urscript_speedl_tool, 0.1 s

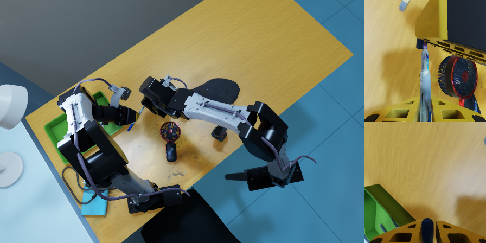R -138 785 282, -53 80 29, 69 60 -41, 9. L -183 776 231, 72 68 16, 68 -64 -36, 7. Camera 868, -1 97 26, 100 1 0

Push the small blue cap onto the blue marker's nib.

speedl(in_tool([0.004, 0.001, -0.001, 0.00, 0.00, 0.00]), a=5) # right
rq_move(255) # right
speedl(in_tool([-0.008, -0.006, -0.006, 0.04, 0.07, 0.05]), a=5) # left
rq_move(255) # left
